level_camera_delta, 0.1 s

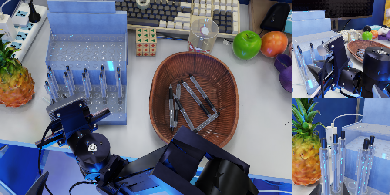R -170 623 392, -52 -2 85, 85 -2 52, 20. L -195 539 211, 52 2 85, 85 1 -52, 88. Camera 724, 3 83 55, 100 -4 0

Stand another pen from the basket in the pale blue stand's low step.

R533497490487504492501 L500500500500500500500
